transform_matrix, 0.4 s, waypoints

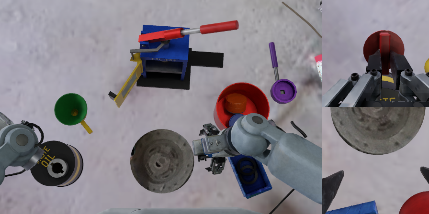R 228 -103 104, -5 29 -96, 99 17 0, 101. L 280 442 159, 21 31 -93, 77 -64 -4, 12. Camera 127 26 1329, 19 0 -98, 0 -100 0
right matrix: -0.158 0.986 -0.052 0.228 0.943 0.166 0.289 -0.103 0.293 -0.004 -0.956 0.104; gripper: 0.101
left matrix: 0.604 0.770 0.206 0.280 0.705 -0.636 0.313 0.442 0.372 -0.044 -0.927 0.159; gripper: 0.012

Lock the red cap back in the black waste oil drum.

right matrix: -0.159 0.986 -0.051 0.228 0.943 0.167 0.289 -0.103 0.293 -0.002 -0.956 0.104
left matrix: 0.604 0.766 0.220 0.206 0.696 -0.641 0.323 0.353 0.389 -0.042 -0.920 0.209; gripper: 0.000
